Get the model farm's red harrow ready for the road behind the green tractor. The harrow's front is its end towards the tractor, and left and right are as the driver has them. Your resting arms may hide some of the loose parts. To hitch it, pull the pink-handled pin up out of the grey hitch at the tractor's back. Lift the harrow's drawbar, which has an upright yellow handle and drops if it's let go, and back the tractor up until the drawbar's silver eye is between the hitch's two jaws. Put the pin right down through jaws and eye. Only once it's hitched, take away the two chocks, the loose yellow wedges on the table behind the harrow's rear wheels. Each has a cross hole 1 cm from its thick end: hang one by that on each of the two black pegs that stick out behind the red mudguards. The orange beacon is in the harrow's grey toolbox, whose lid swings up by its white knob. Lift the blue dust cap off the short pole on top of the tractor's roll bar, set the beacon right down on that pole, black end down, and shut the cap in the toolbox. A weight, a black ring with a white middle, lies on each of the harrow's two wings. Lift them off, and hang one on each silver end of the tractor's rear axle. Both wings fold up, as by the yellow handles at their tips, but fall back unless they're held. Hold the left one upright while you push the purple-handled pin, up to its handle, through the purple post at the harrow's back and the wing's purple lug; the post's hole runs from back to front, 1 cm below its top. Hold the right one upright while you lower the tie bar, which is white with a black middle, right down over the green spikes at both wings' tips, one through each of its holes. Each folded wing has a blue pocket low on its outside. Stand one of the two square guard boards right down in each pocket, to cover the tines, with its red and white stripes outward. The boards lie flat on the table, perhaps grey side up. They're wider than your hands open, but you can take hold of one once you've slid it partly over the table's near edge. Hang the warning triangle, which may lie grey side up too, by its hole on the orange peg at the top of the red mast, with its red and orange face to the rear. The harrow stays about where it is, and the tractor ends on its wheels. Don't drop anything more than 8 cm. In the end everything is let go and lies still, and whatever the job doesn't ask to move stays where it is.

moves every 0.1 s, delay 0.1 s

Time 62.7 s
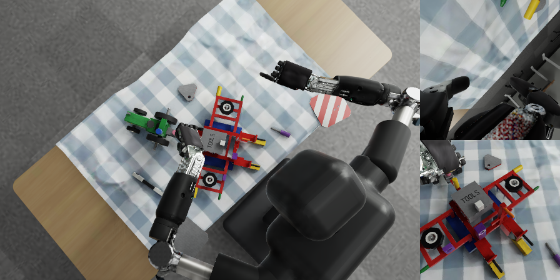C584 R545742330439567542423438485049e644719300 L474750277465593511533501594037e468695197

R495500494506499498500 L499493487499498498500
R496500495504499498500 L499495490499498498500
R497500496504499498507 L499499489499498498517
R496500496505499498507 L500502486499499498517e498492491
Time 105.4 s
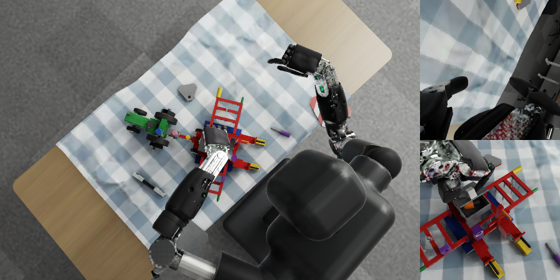C584 R551740338431569524431428508050e613758275 L502739273504600498524501597016e469682202

L484490505498499485500
L484492505497499483500
L484494505497499483500
L483495505497498483500
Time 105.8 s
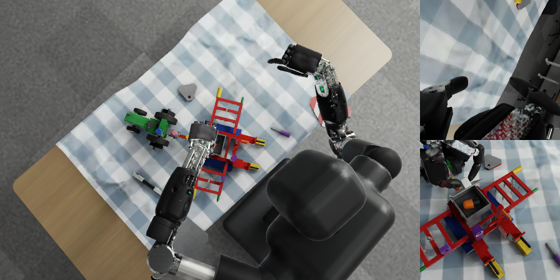C584 R551740338431569524431428508050e613758275 L497735274527596492525501597016e469682200

L483496505497498483500
L483498505496499484500
L484500505496499484500
L484501505496499483500
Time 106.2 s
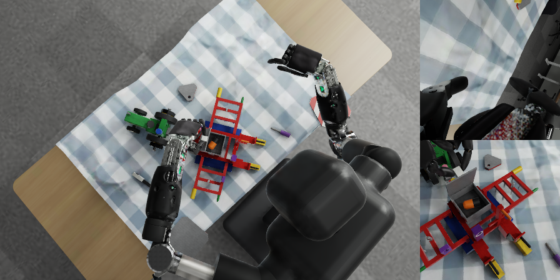C584 R551740338431569524431428508050e613758275 L491734276550585487525501597016e468686200

L484503505496499483500e503505511
L485504504497499485500e504503512
L488504503497499488500
L490504503497499490500
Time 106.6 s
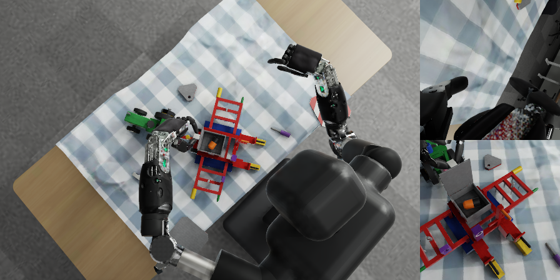C584 R551740338431569524431428508050e613758275 L485734277571568482524500597016e469689204

L494504502498499495500
L495504502499499496500
L495504502498500494500e503498509
L495504502498500493500e504498511
